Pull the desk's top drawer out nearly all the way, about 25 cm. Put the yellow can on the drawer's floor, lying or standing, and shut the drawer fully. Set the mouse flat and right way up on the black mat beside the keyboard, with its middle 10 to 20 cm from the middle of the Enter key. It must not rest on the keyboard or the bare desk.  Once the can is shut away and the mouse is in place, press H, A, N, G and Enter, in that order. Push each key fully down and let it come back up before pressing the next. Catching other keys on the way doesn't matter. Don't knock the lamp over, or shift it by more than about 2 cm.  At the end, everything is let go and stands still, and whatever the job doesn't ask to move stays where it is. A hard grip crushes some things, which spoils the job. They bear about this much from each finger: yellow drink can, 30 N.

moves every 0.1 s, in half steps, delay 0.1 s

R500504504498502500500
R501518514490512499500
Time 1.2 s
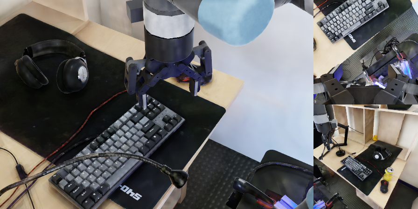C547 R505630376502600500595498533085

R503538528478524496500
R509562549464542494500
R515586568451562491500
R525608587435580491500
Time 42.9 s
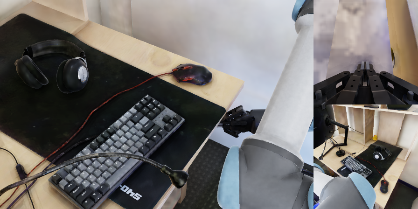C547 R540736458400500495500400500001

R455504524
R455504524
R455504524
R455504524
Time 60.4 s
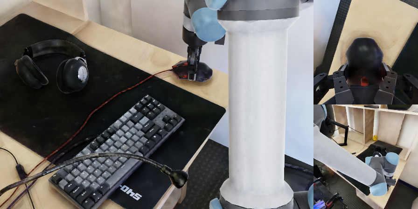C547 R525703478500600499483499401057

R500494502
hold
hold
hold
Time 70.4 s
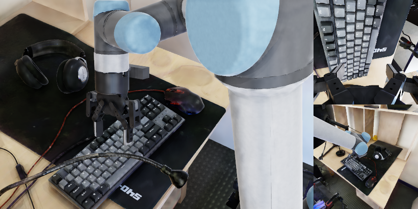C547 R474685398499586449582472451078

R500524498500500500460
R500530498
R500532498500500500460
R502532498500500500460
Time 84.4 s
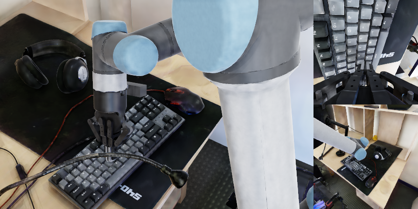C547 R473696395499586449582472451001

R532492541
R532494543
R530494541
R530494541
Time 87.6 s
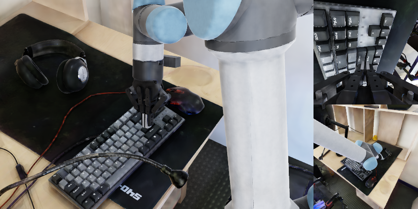C547 R493697421499586449582472451001

R504508502
R504508502
R504508502
R504508502
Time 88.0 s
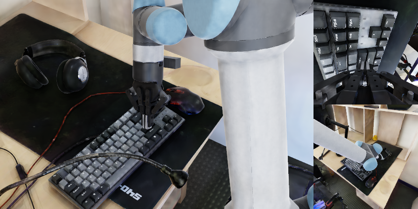C547 R493698421499586449582472451001

R504508500
R504508500
R504508500
R504506500
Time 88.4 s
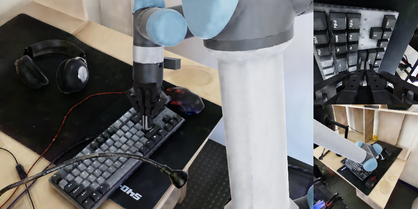C547 R493699421499586449582472451001

R502506500
R502506500
R504506500
R504506500
R504506500
R502506500
R502506500
R504506500
R504506500
R504506500
R504506500
R502506500
R502494500
R504482500
R504472500
R506464501500500498540
R508458503500500498540
R510454505502500500540
R510452505502500500540
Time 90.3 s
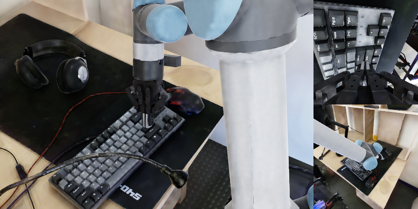C547 R493695420499586449582472451006

R512452505502500500540
R512450505502500500540
R512450505500500500540
R512450505500500500540
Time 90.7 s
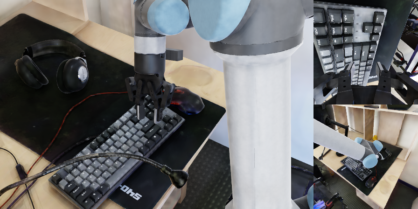C547 R495690420499586449582472451047

R514450505500500500538
R514450505502500500525
R514452505502500500511
R514452505
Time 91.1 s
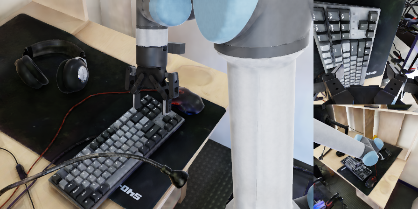C547 R496685421499586449582472451082

R514452505
R512450505
R510460505
R508470505
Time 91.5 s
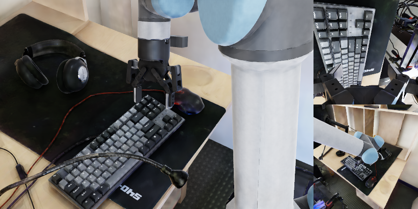C547 R497681421499586449582472451085

R506480505
R504486502
R504490502
R502494502
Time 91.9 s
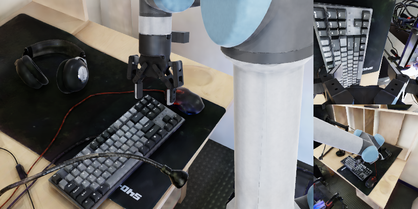C547 R497678421499586449582472451085

hold
hold
hold
R500504500
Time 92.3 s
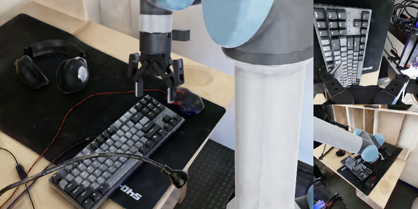C547 R498677421499586449582472451085

R500504500
R500504500
R500504498
R500504498
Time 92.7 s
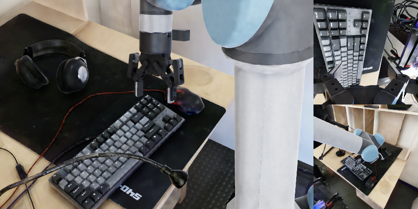C547 R498677422499586450582472451085

R500504498
hold
hold
hold
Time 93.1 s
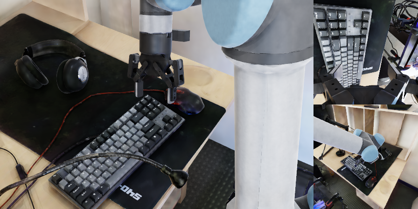C547 R498677421499586450582472451085

hold
hold
hold
hold
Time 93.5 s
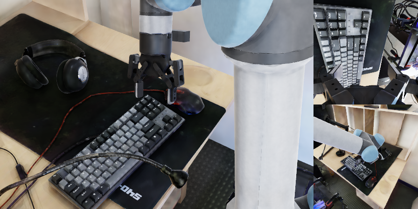C547 R498678421499586449582472451085

done
